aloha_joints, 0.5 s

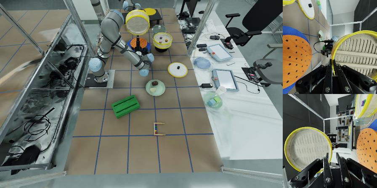R joints 77 -61 110 5 -23 -143, 398 -71 290, -1 95 32, 0 32 -95, 33. L joints -85 -83 -126 -81 15 22, 397 17 317, 1 -97 -25, 0 -25 97, 8. Camera 424 -1125 998, 0 49 -87, 100 -1 -1
[-1.480, -1.453, -2.206, -1.411, 0.256, 0.377, 0.09, 1.352, -1.065, 1.917, 0.092, -0.401, -2.502, 0.37]

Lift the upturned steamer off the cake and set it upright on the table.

[-1.480, -1.453, -2.206, -1.411, 0.256, 0.375, 0.00, 1.407, -1.084, 1.872, 0.149, -0.354, -2.501, 0.37]
